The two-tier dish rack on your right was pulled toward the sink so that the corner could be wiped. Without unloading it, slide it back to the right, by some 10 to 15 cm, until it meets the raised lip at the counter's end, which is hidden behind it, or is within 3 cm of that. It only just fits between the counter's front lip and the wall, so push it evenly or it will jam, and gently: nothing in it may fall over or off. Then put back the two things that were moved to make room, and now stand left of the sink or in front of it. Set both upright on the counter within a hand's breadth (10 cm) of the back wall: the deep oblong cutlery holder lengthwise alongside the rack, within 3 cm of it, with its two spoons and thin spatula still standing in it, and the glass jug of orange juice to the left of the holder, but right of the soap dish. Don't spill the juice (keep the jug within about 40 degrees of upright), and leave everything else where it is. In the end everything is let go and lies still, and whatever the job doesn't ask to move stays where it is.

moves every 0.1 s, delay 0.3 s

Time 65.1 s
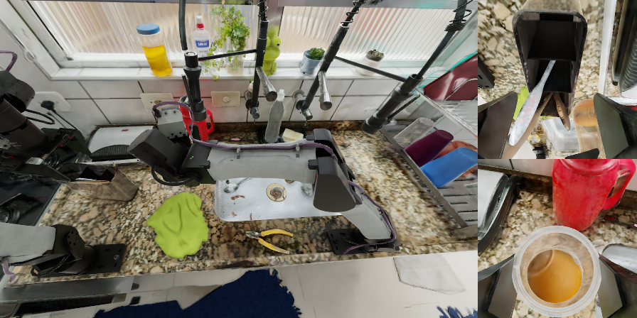C553 R457601343475529593596498527077 L387603319497600499507501600087

R502485494
R504471486
R507458479
R506459482
R504460486502501504490
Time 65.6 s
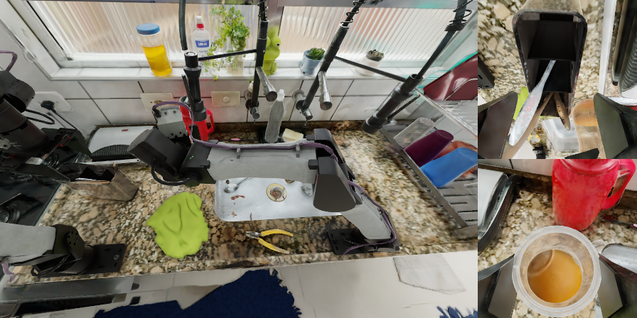C553 R457601343475529592596497527077 L387603319497600499507501600087

R502461493503502507490
R503461499504503509490
R503461501504503509490
R503461501504503508490
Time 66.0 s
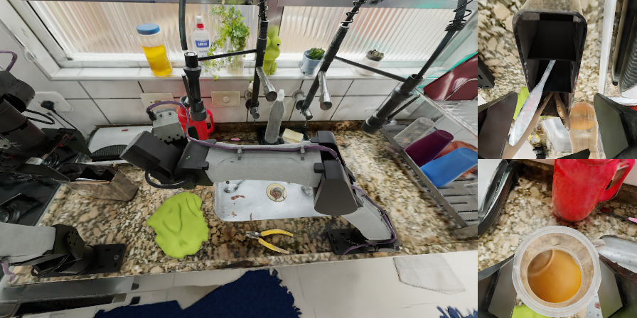C553 R458601338475534591595491529077 L387603319497600499507501600087

R503462501504503508490
R503462501504503508490
R502463501504503509490
R502464501504503509490
R501468502504503508490
